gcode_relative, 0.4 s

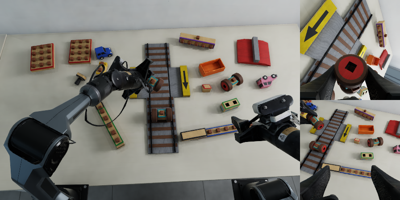R 193 -240 252, 68 23 -70, 32 -95 0, 76. L 400 36 126, 48 -48 -73, 48 -56 68, 51. Camera -25 34 827, 43 -1 -90, -3 -100 0

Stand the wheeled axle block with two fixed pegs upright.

T1 G91 G1 X0.0 Y0.0 Z0.0 A0.0 B0.0 C0.0 S75.9
T2 G91 G1 X1.9 Y29.6 Z-7.4 A-4.8 B11.0 C10.1 S10.9
